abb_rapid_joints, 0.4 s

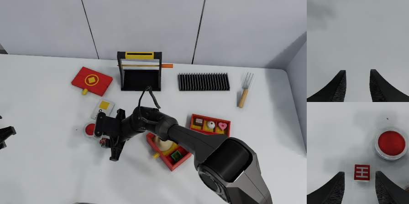R joints 45 128 -89 43 35 -76, 300 130 62, 1 61 -79, 100 -2 0, 36. L joints 28 71 -43 -4 49 -1, 232 416 153, 28 10 -96, 54 -84 7, 27. Camera 11 -37 827, 50 2 -87, 5 -100 0
T_ROB_R: MoveAbsJ [45.4,127.8,-88.8,43.3,35.1,-76.5], vmax, fine, tool0;
T_ROB_R: g_MoveTo 36.3;
T_ROB_L: MoveAbsJ [27.7,71.4,-43.1,-4.1,48.6,-1.1], vmax, fine, tool0;
T_ROB_L: g_MoveTo 27.0;

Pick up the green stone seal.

T_ROB_R: MoveAbsJ [46.7,131.1,-89.9,44.8,31.4,-75.9], vmax, fine, tool0;
T_ROB_R: g_MoveTo 36.6;
T_ROB_L: MoveAbsJ [21.0,77.9,-53.0,-12.8,56.8,-10.2], vmax, fine, tool0;
T_ROB_L: g_MoveTo 29.9;
